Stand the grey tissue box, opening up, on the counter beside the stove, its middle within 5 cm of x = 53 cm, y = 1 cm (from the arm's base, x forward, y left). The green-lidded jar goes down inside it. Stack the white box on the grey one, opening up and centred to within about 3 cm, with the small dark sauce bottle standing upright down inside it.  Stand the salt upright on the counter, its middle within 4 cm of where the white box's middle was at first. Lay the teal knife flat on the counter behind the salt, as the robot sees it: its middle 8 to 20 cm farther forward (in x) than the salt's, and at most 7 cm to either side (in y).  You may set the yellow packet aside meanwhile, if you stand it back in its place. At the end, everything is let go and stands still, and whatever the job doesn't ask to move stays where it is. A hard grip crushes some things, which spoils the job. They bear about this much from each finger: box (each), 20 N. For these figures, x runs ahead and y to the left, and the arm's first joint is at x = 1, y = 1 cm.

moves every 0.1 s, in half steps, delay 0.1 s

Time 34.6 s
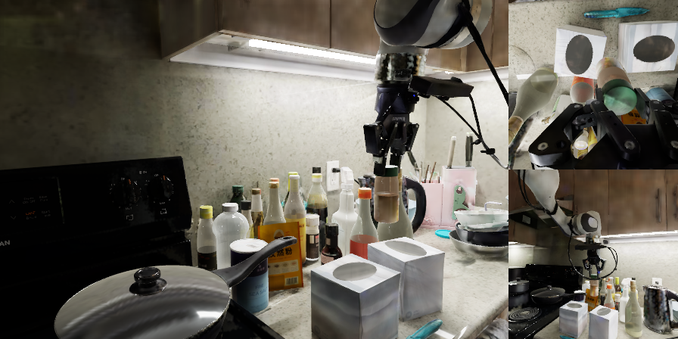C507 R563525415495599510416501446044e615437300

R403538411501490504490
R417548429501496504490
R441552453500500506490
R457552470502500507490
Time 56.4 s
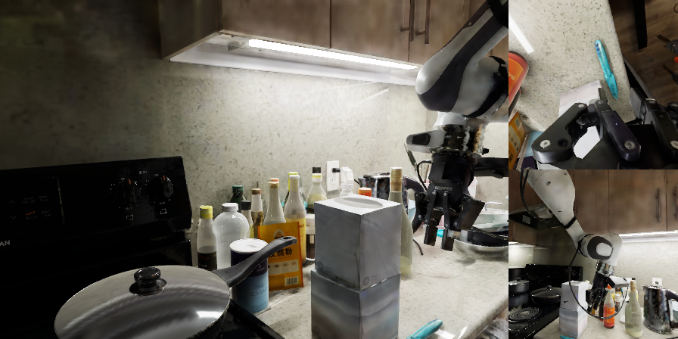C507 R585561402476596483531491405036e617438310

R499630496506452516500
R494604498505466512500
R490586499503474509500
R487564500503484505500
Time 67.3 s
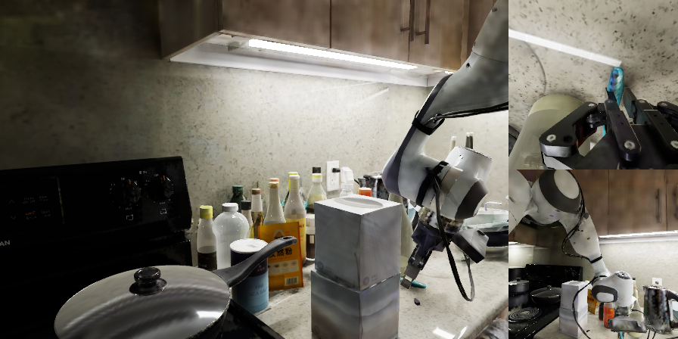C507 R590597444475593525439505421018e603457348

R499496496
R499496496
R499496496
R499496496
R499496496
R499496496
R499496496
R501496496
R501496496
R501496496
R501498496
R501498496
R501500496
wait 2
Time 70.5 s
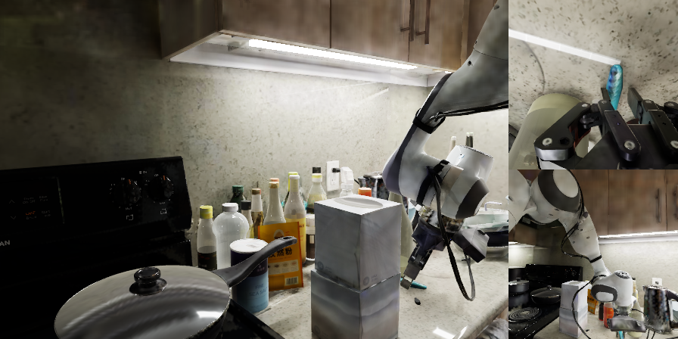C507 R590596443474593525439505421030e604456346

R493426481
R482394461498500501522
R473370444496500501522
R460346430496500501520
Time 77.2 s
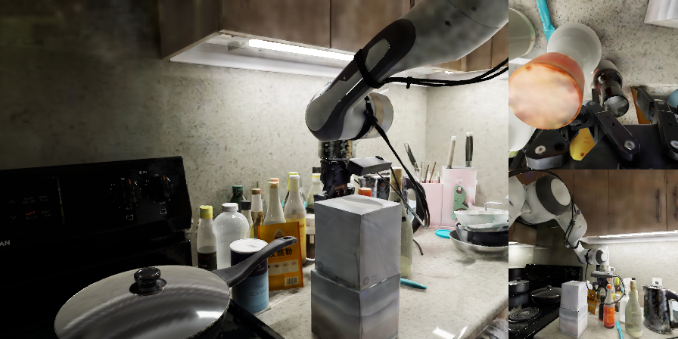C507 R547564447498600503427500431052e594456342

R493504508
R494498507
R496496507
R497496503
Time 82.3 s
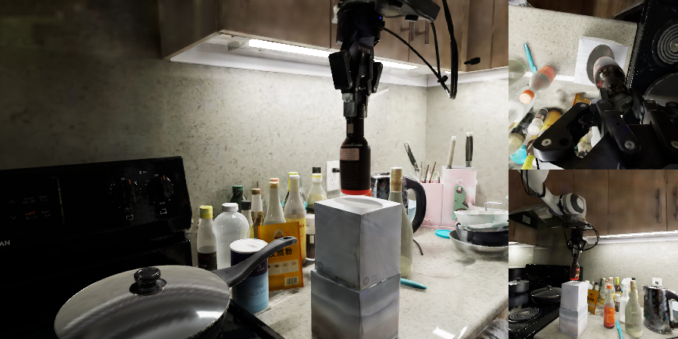C507 R543497397497600498427496431033e616437301

R511498505511500499490
R510492507511500499490
R510492507511500499490
R510494507511500499490
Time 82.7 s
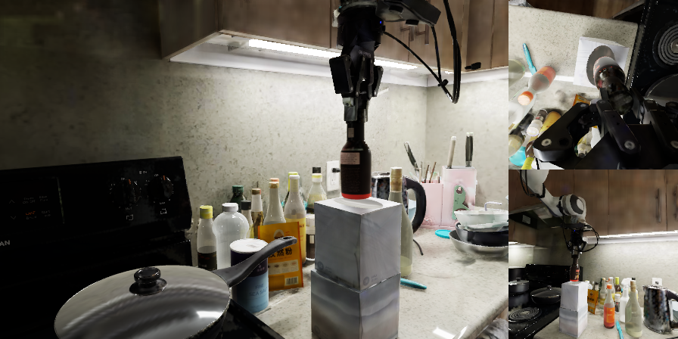C507 R544498397497600499428497431033e616437300

R509496505508500500490
R506498502
R504500501
hold
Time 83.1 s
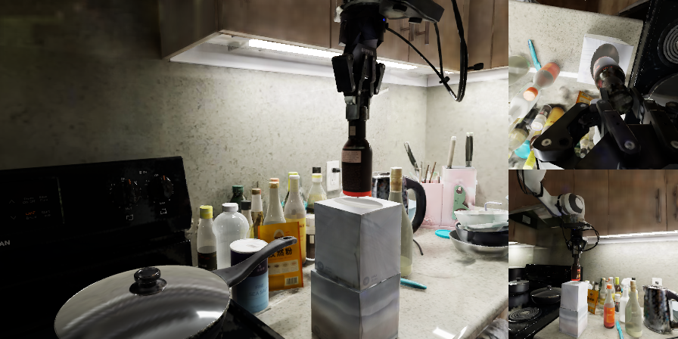C507 R545497397497600503428500430033e617437299

hold
hold
hold
hold
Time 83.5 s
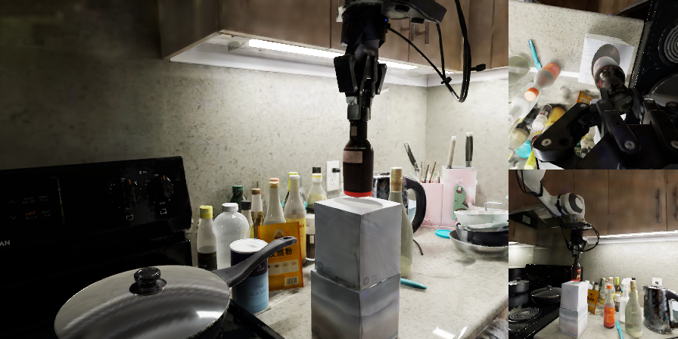C507 R545497398497600503428500431033e618437298

hold
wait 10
R498496501
R499496502
hold
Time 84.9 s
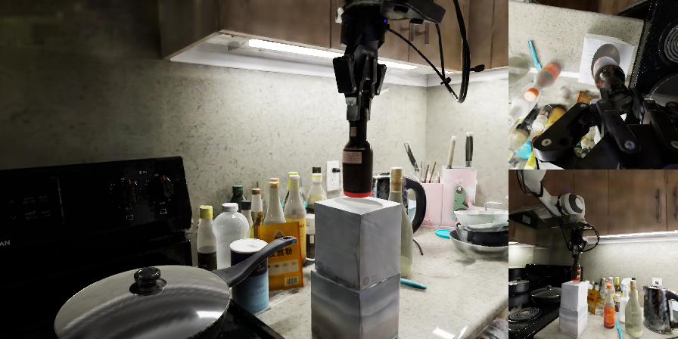C507 R545497398497600503428500431033e618437299

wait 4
R501512496
R502524494
R502538494
R504550495
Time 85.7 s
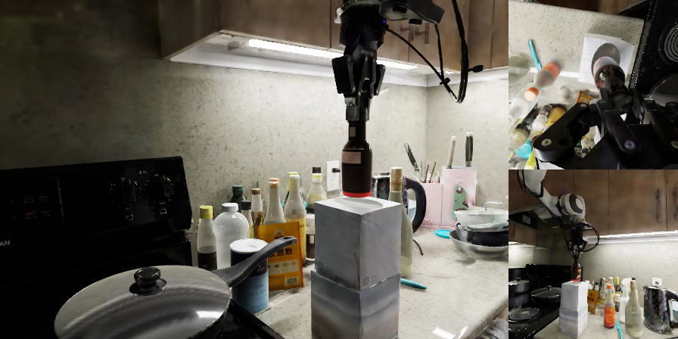C507 R545498398497600502428500431033e617437299

R504572495
R504588495
R504608493
R505620491
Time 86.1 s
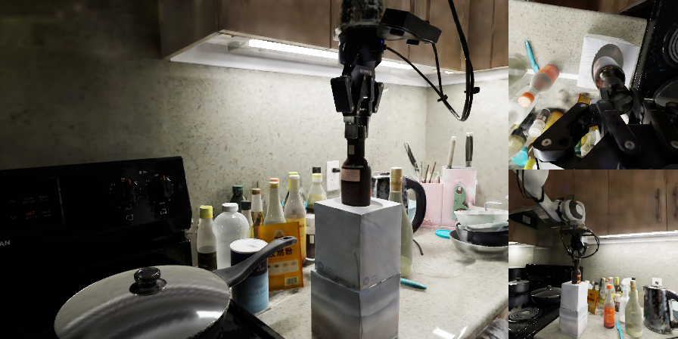C507 R544507398497600502428500431033e617437300

R507614490
R507602490
R507580490
R507562490
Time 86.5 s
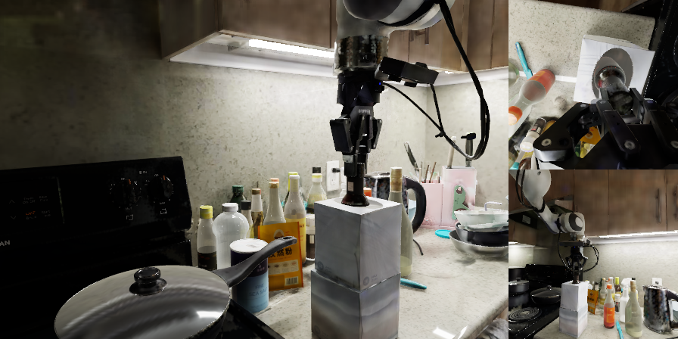C507 R544523399498600502427500431033e616437301

R507544490
R507532490
R507524492
R505520491
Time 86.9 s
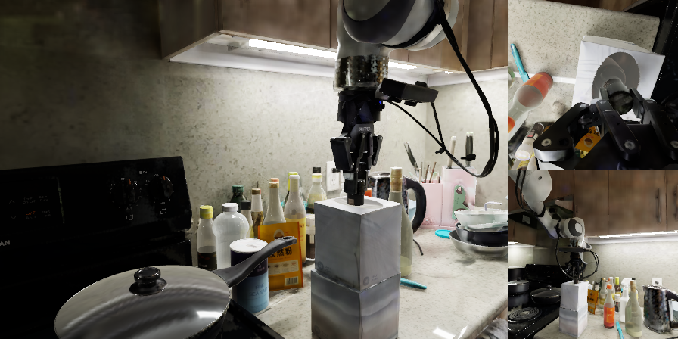C507 R544529398498600502427500431033e615437302

R505514491
R505512491
R504508493
R504508493
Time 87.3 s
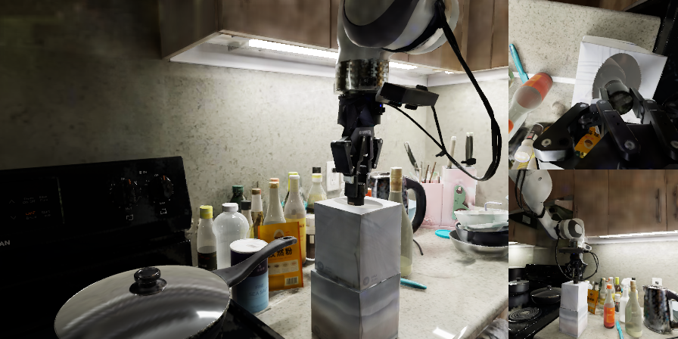C507 R544531398498600502427500431033e615437302

R504508493
R504508493
R505506491
R505502491
R504498493
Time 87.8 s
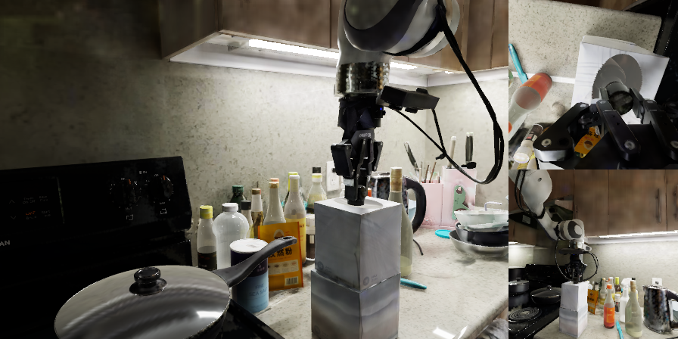C507 R544532398497600502428500431033e615437302

R506496495
R506496495
R503496497
hold
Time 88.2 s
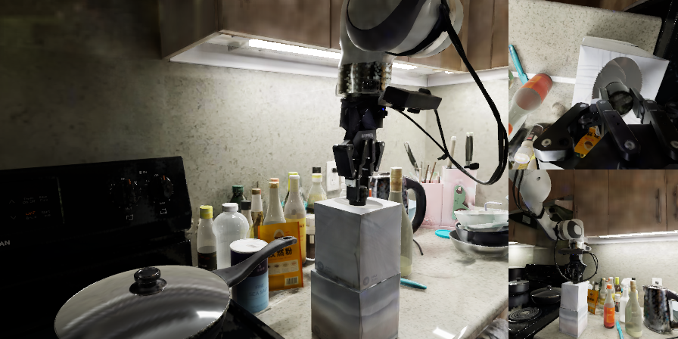C507 R545532397497600503427500431033e616437301

hold
hold
hold
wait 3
R499502502500500500516
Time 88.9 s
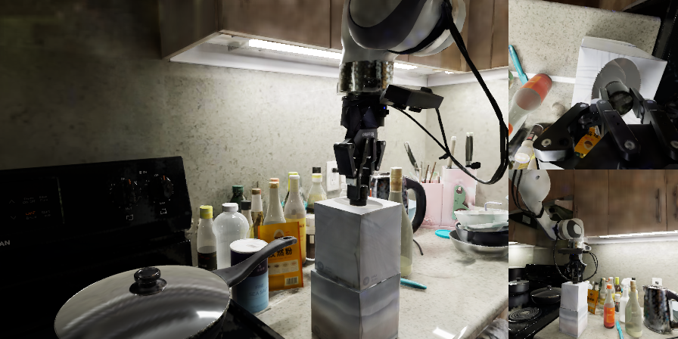C507 R545531397497600503427500431033e616437300

R499502502500500500516
R499502502500500500516
R500502500500500500509
hold
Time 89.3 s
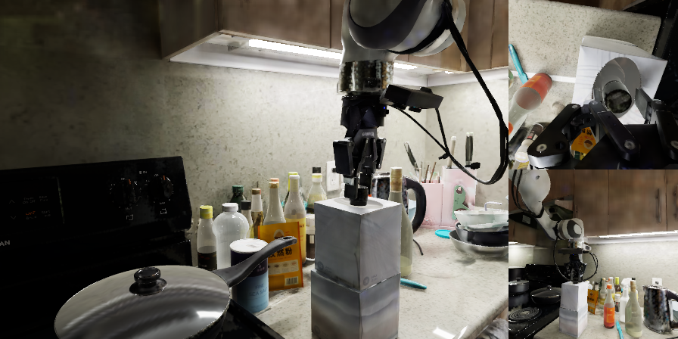C507 R545531397497600503427500431048e616437300

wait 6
R501480498
R501458498
R493436502
R486422504
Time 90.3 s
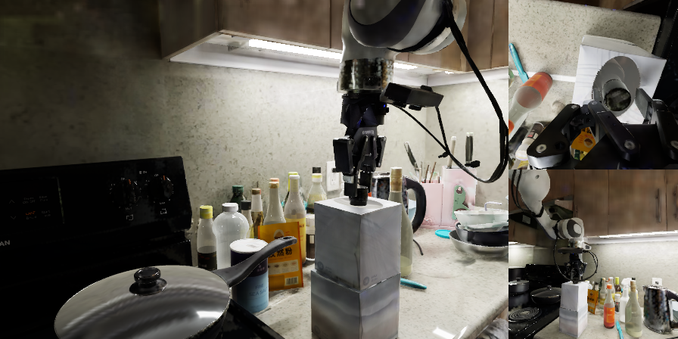C507 R545529397496600504427500431049e616437300

R459430519499502498540
R435446531498502499540
R400484549500506500538
R371520568500508500528
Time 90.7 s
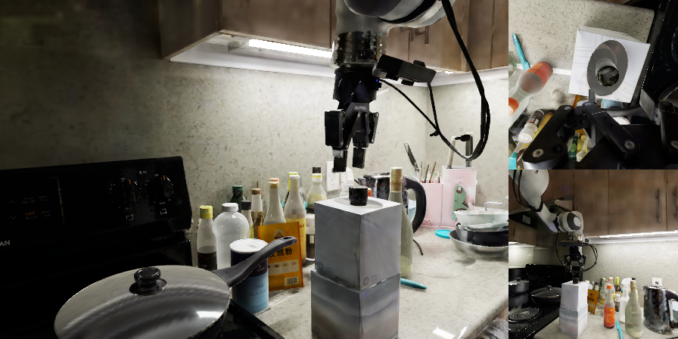C507 R540519399494600506428500430064e615437301

R359564581502512501519
R352594590503512503511
R361620588505514504500
R372632585507514504500
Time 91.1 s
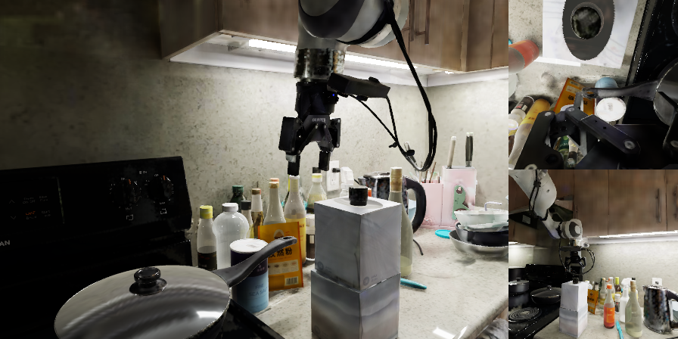C507 R522526408491599508426499432088e605440312

R391630578508512502500
R406624572508512500500
R420608564509510498500
R431596557509508498500
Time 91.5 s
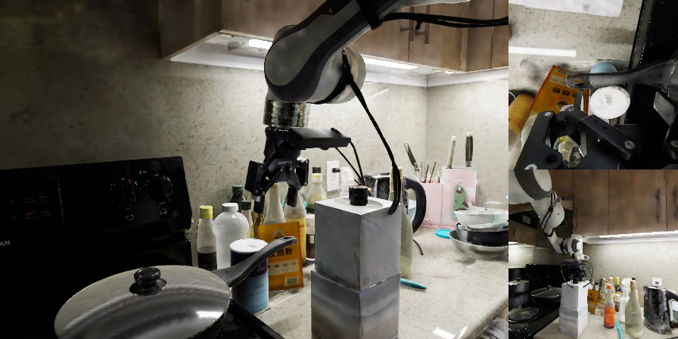C507 R508546417488599510423497436088e593446325

R444580548507506498500
R455566541505506497500
R465550533505504497500
R472538529506504495500
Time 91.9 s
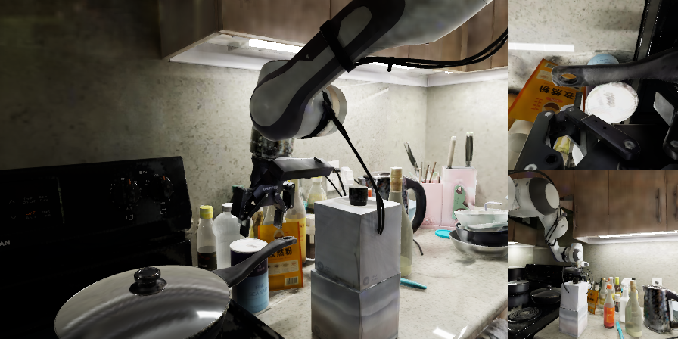C507 R501559423487598512422497438088e587453333

R479524521504504495500
R483514516504504495500
R486508512504502495500
R489506509504502495500
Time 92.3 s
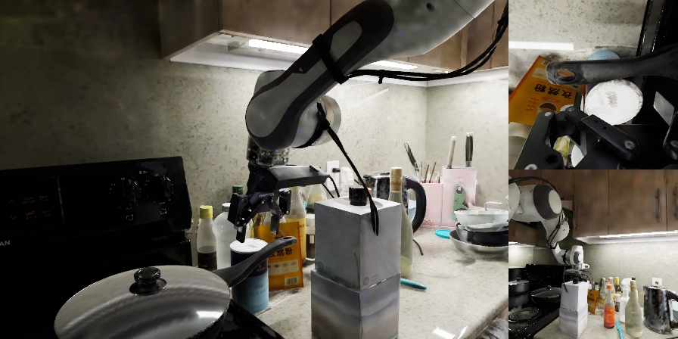C507 R499561424486598512422497438088e585455335

R489508507504502495500
R491508508504502495500
R492508506504502495500
R496508505
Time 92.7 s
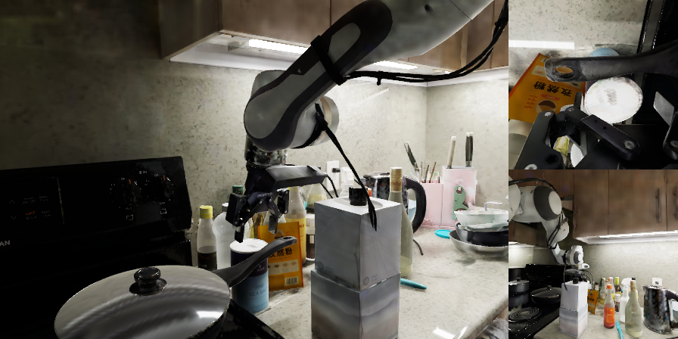C507 R498561425487598513422498438088e584455335

R501504504
R503500503
R506498502
R504498499
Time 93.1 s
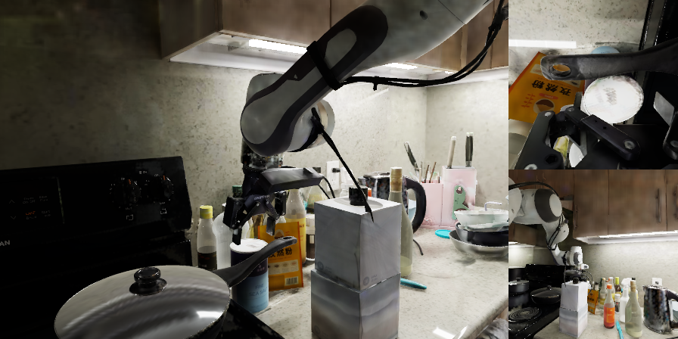C507 R497562425488598515421500439088e583456336

R503498497
R503498497
R501498496
R503498497
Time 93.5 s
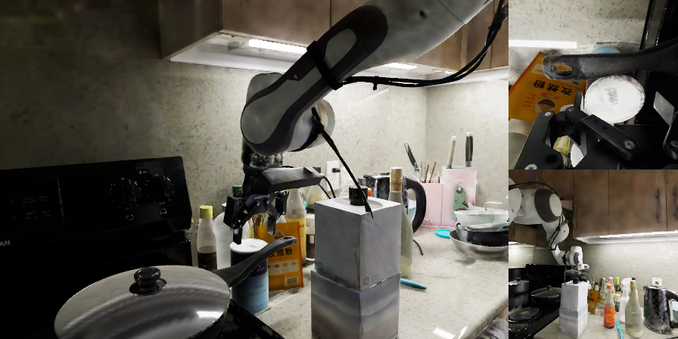C507 R498562426489598514421500439088e583456336

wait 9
R500516500
R497536503
R494548507
R488556513
R482552520
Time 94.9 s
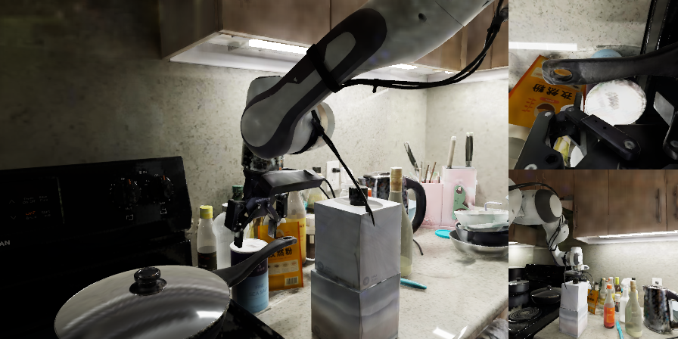C507 R498564425490599513421500439088e583457336

R477544527
R475532528
R474524530
R475520528
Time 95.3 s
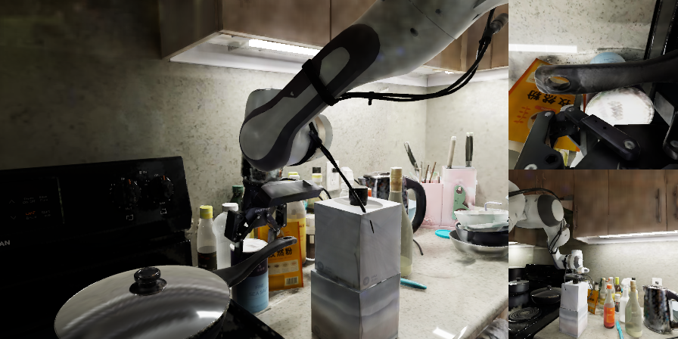C507 R498569426490599513421500439088e581459338

R476518526
R479516523
R481514522
R482514520
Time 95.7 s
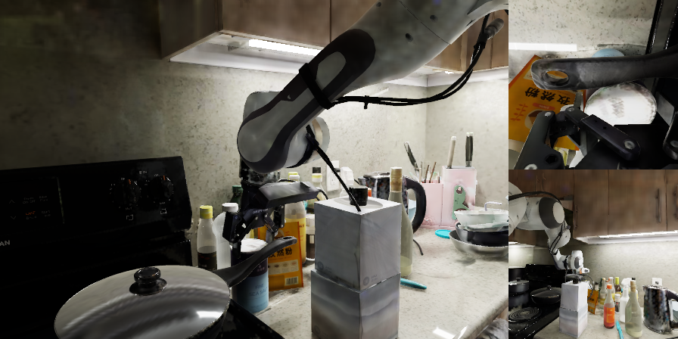C507 R497570427490599513421500439088e580461339

R482514518
R485514516
R485514516
R485512514
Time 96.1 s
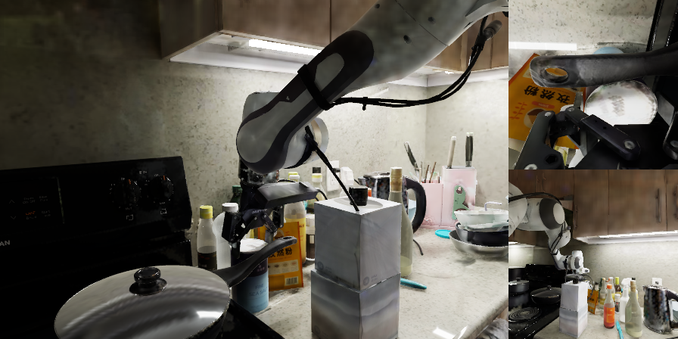C507 R496570428490599513421500439088e580462340

R489510509
R494504507
hold
hold
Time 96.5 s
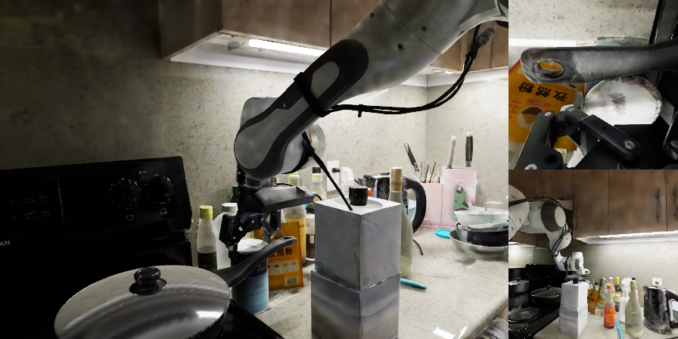C507 R494572430489598514421500439088e579463341

R502496499
R503498497
R503498497
R503498497
R503498497
R503498497
R503498497
R503498497
R503498497
R503498497
R503498497
R503498497
R503498497
R503498497
R503498497498500499460
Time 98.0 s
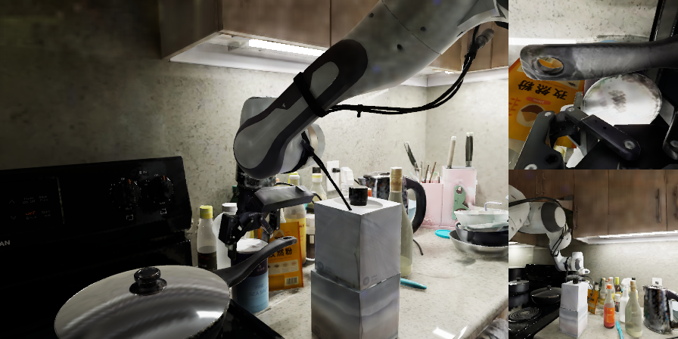C507 R494572430489598514421500439088e579463341

R503498497498500499460
R504500495498500499460
R504500495498500499460
R503500497498500499460
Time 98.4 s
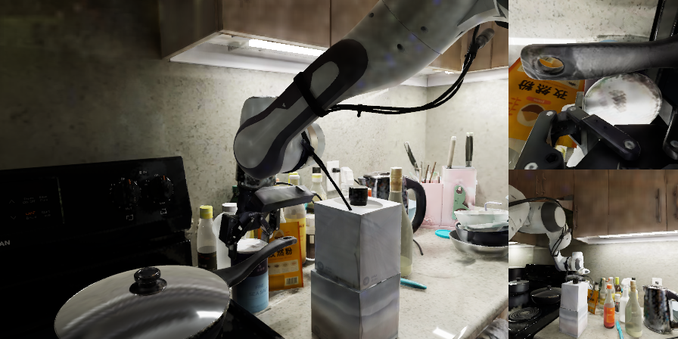C507 R494572430489598515421500439086e579463341

R504500495
R503500497
R503500497
R503500497
R493486496
R483470495
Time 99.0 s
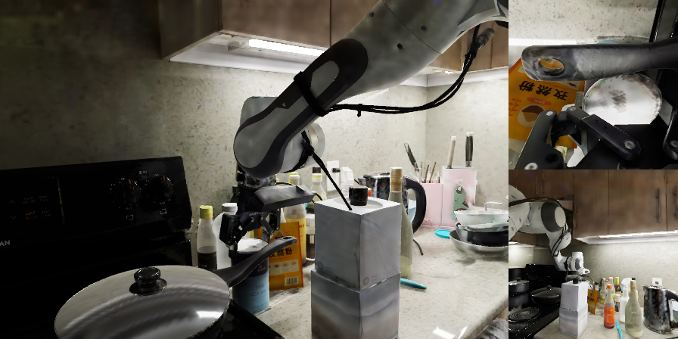C507 R495571429489598514421500439086e579463341

R470452495500500506490
R457434498502500513490
R446408499504500522490
R440388497504500528490
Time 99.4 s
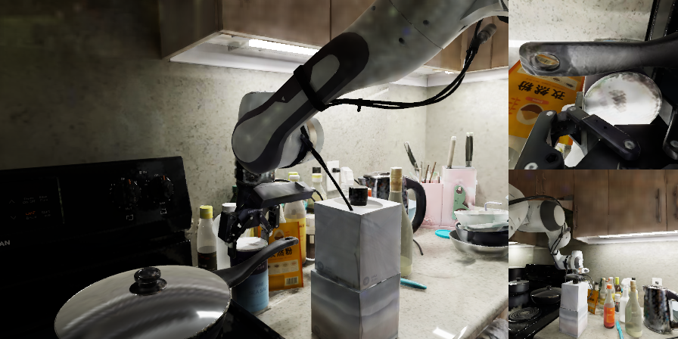C507 R493569428489599513421499438086e579462339

R446362492503498532490
R457344489504498535490
R488330484505498533490
R517322478505498531490
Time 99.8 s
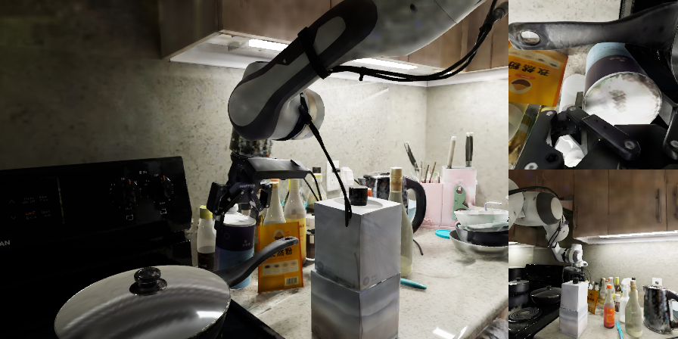C507 R487553425477596513422490439086e583456335

R556322473505498525490
R584324469505498518490
R615336472505498512490
R630346476504498507490
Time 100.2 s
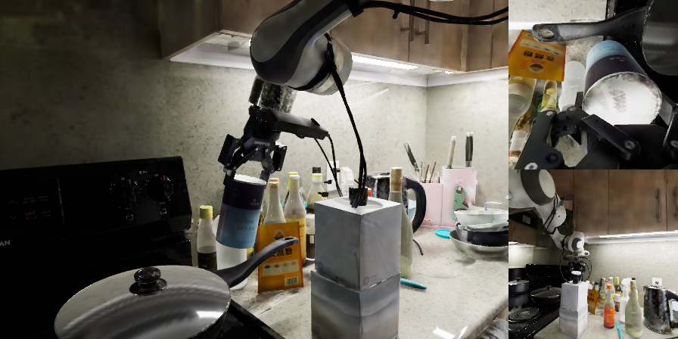C507 R495530422469594514423483438086e594447326

R642362486503498503490
R649374498504498501490
R655390513504500499490
R656400523505500497490
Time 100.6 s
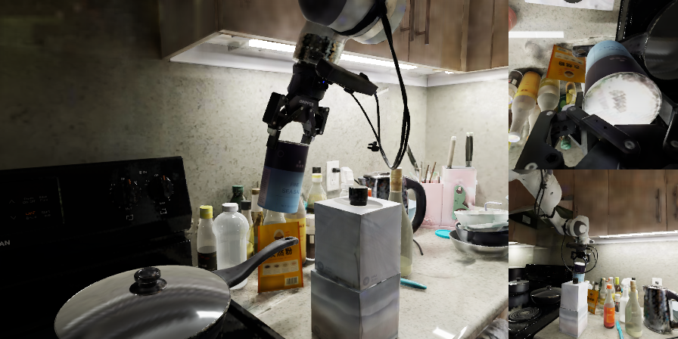C507 R518512419471595512423485438086e606439313

R660418531506500495490
R660432537506498493490
R661462540509498492490
R663486540509498490490
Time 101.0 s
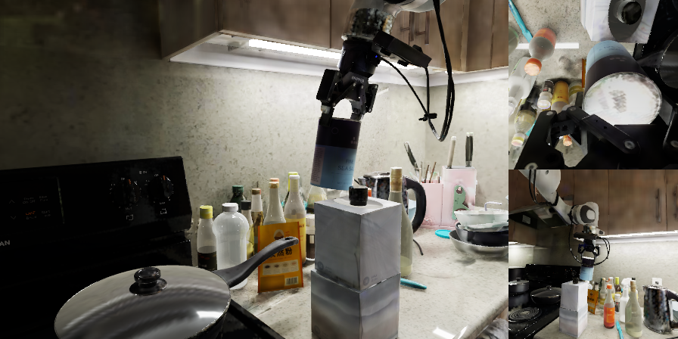C507 R545503421476596511422487439086e613437305

R652526535509498490490
R642554528509498490490
R617590520509498490490
R599612519512498489490
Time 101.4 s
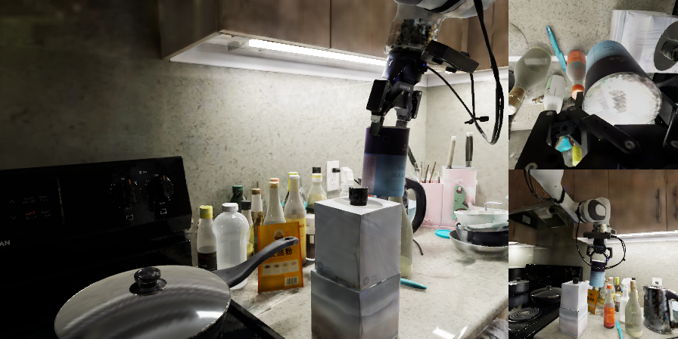C507 R569511423481598509421490439086e617437302

R574632518514498489490
R558642517515498492490
R539642522514498494490
R529642528514498494490
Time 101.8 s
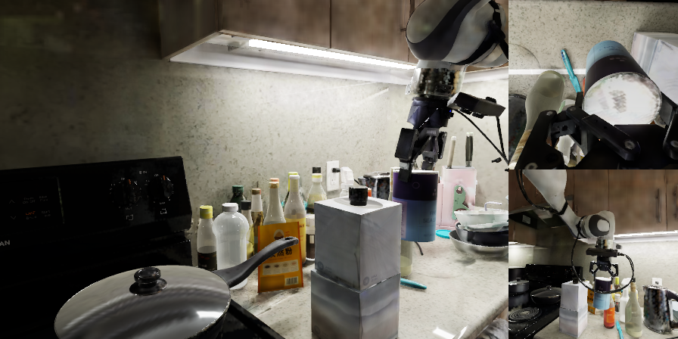C507 R582534420486599508421494439086e618437302

R520628537514498496490
R512614543514498496490
R507590548513498498490
R501572552513498500490
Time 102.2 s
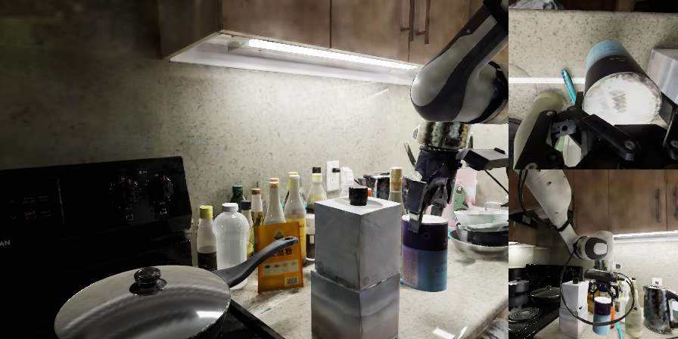C507 R586558417489599508421497439086e616438309

R497550553514500502490
R492534554513500504490
R491518552513500504490
R489506551513500504490
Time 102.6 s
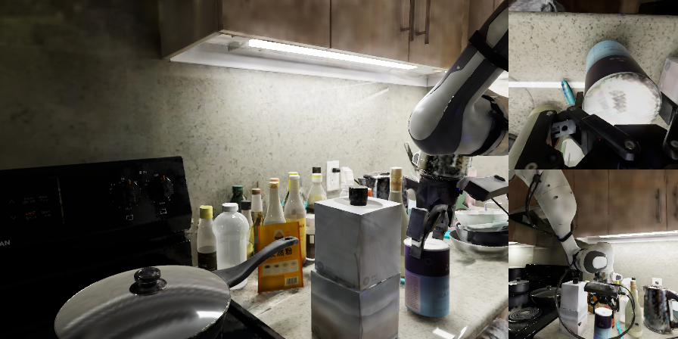C507 R587570417491599509421498439086e614439316

R489498551513500504490
R488494548513498504490
R488494547512498503490
R488494547512498503490
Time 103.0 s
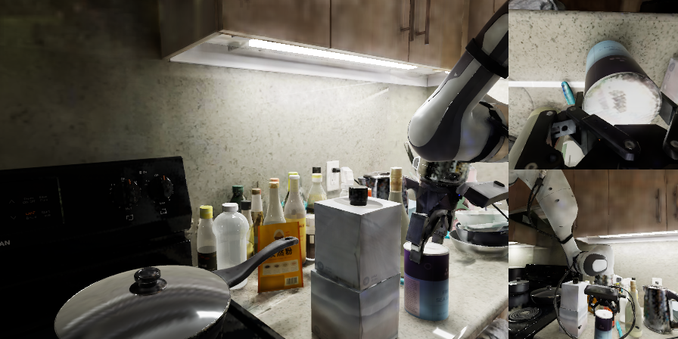C507 R587571418490599510421498439086e613440317

R489492545510500503490
R489492545510500503490
R489492545510500503490
R489492545510500503490
R489492543510500503490
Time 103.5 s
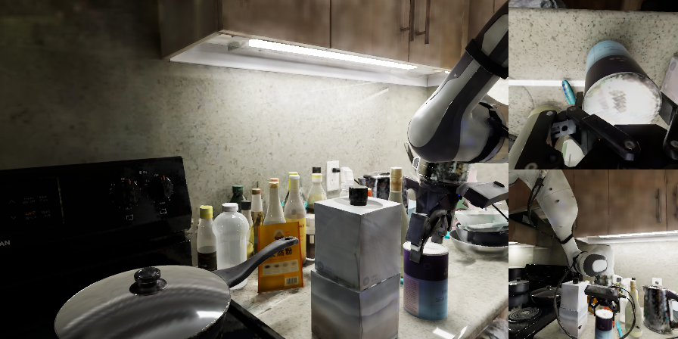C507 R587571419490599511421499439086e613440318

R490492535508500502490
R493492523
R497492512
R501492504
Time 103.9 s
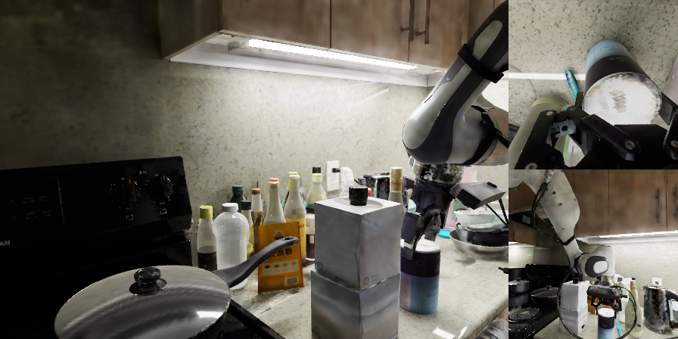C507 R586571423489598514421500439086e612440320

R502494499
R503496497
R502498494
R500498494
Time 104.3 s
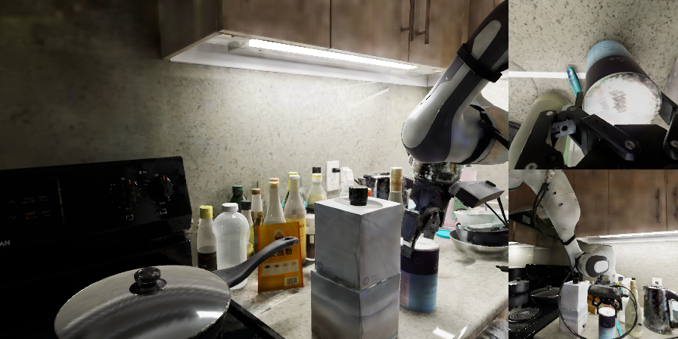C507 R586571424489598515421500439086e612441320

R500498494
R500498494498500499514
R502498494
R502498494
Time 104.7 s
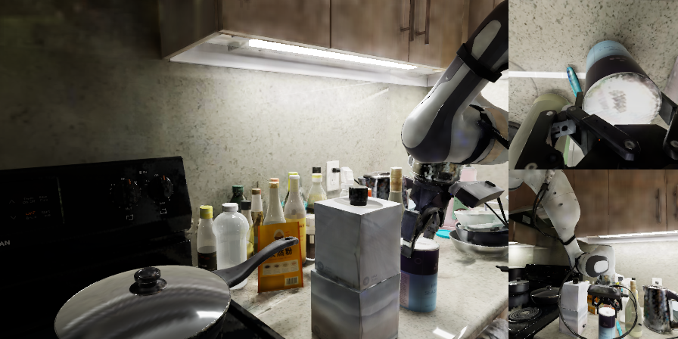C507 R586571424489598515421500439087e612440320

R502498494
R503506490
R503512488
R503514488
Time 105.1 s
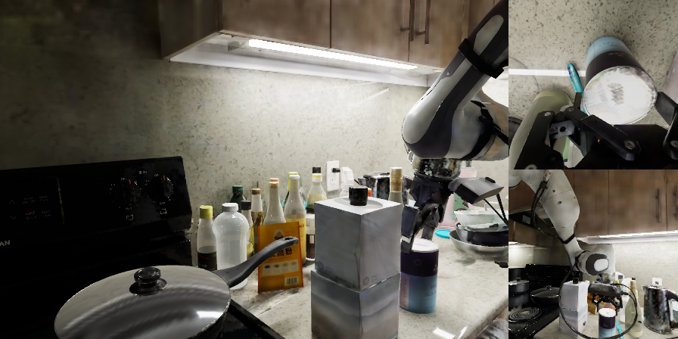C507 R585569425488598515421500439089e612440319

R504512493
R504512495
R503510497
R503484497
